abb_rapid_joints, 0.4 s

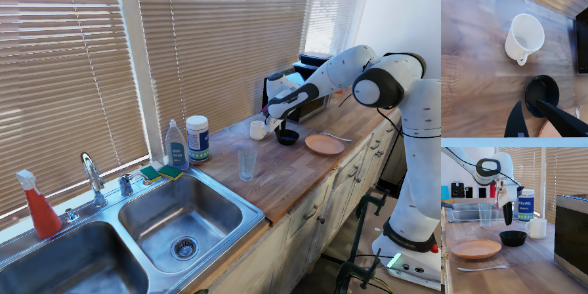R joints 3 21 -29 -107 -9 130 39, 574 -303 280, -7 -31 -95, -19 -93 32, 32. Camera 200 789 878, 49 -70 -52, -82 -57 -1
MoveAbsJ [3.5,21.4,-28.8,-106.6,-9.4,130.2,39.3], vmax, fine, tool0;
g_MoveTo 31.6;

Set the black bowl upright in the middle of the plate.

MoveAbsJ [2.2,23.4,-28.1,-106.7,-8.6,132.4,38.6], vmax, fine, tool0;
g_MoveTo 30.0;
